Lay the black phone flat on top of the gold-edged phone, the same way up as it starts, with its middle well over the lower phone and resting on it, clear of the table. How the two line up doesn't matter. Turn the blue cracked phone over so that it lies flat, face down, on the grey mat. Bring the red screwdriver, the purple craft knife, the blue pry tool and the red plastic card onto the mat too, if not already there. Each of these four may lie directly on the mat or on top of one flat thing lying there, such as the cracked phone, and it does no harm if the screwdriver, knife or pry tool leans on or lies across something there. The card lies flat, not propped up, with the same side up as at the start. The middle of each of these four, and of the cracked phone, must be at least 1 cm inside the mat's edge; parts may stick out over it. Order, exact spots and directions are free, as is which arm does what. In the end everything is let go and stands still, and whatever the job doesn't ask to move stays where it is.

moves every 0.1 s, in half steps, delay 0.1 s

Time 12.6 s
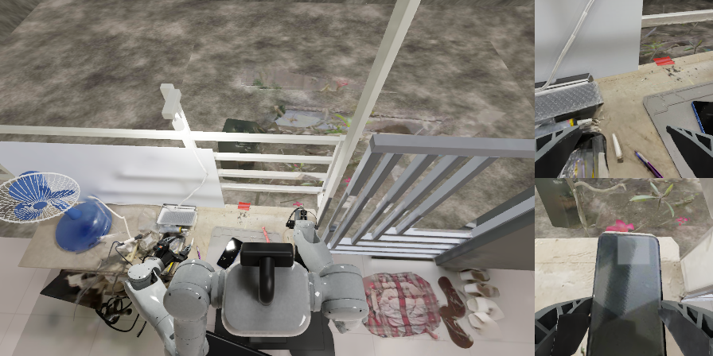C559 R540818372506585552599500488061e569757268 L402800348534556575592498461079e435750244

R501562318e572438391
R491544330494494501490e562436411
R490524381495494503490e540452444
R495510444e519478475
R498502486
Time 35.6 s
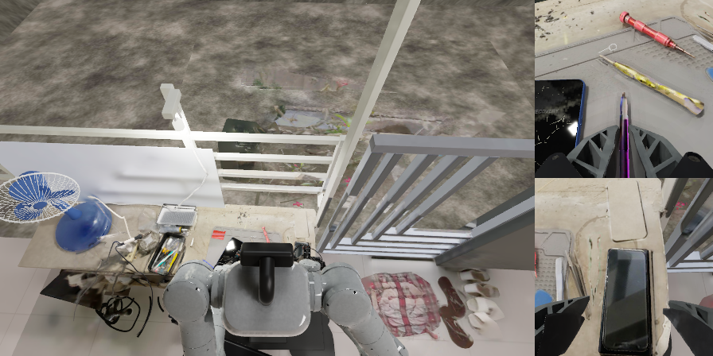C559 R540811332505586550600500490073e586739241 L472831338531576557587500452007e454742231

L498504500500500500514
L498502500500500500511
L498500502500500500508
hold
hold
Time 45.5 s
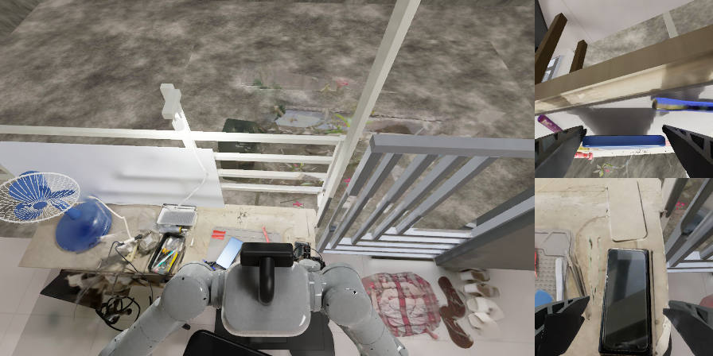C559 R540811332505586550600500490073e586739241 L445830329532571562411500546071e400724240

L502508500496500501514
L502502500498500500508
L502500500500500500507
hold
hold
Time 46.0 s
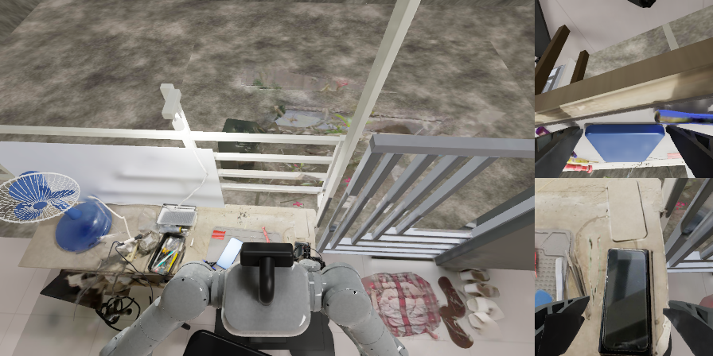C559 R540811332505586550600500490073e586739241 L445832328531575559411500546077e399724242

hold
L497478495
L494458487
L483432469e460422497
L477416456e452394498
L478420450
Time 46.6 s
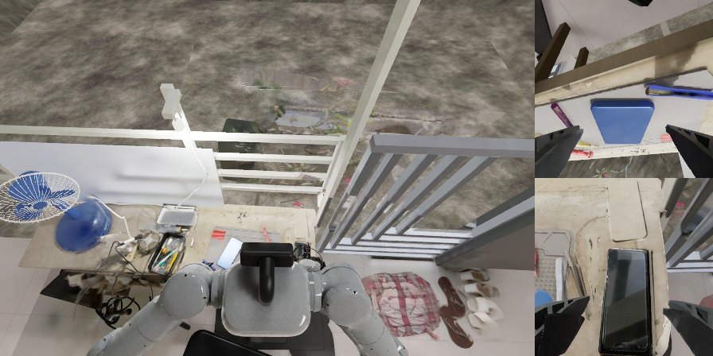C559 R540811332505586550600500490073e586739241 L443822325530574560411500545078e395715240

L478428450
L485460469
L494488489
hold
hold
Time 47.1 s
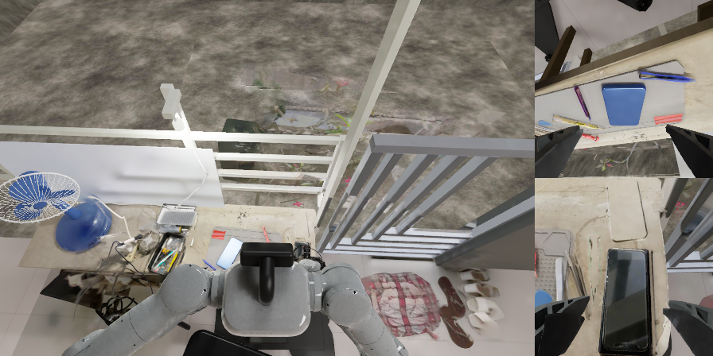C559 R540811332505586550600500490073e586739241 L439811317531574559411500546078e391699239

hold
hold
hold
hold
hold
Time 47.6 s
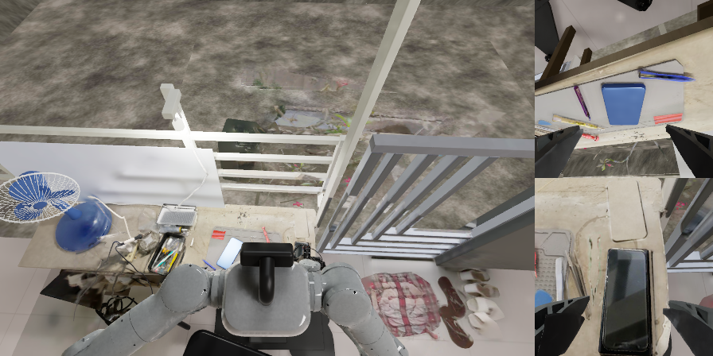C559 R540811332505586550600500490073e586739241 L439811317531574559411500546078e391699239

hold
hold
hold
hold
hold
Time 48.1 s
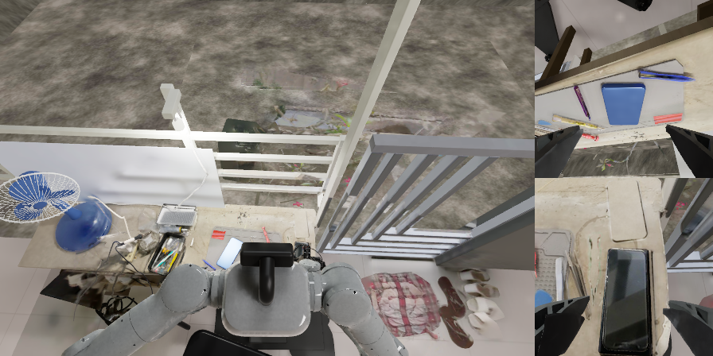C559 R540811332505586550600500490073e586739241 L439811317531574559411500546078e391699239

hold
hold
hold
hold
hold
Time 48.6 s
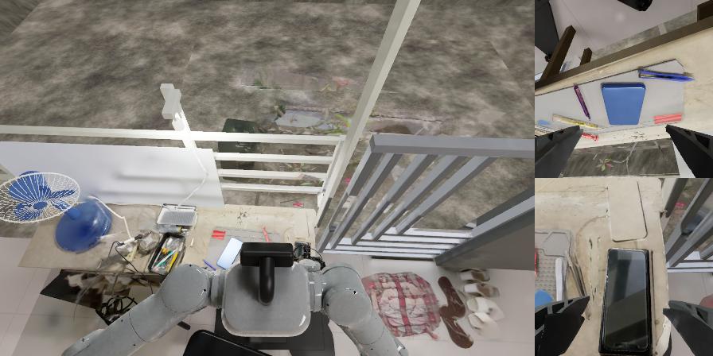C559 R540811332505586550600500490073e586739241 L439811317531574559411500546078e391699239

done
